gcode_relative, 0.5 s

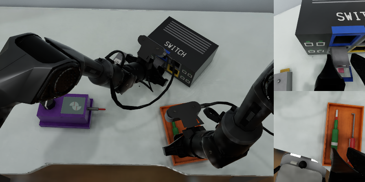R 203 -129 65, 35 13 -93, 27 -96 -3, 27. L 453 -71 39, 58 -51 -64, -66 -75 1, 42. Camera 1 0 707, 48 -1 -88, 0 -100 1

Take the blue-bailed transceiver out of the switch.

T1 G91 G1 X0.0 Y0.0 Z0.0 A0.0 B0.0 C0.0 S27.8
T2 G91 G1 X0.3 Y-0.7 Z-1.2 A0.0 B0.0 C0.0 S40.5
